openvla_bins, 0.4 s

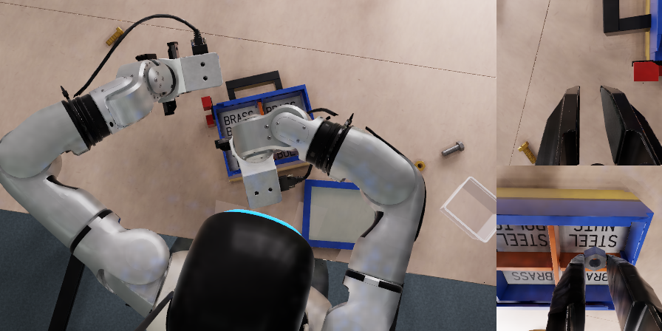R 3 -24 847, -3 8 100, -97 24 -5, 16. L -94 -146 862, 33 -21 92, 17 97 16, 16. Camera 920, 0 -18 -98

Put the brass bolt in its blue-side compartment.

129 133 150 128 128 128 0 102 108 138 130 140 68 51
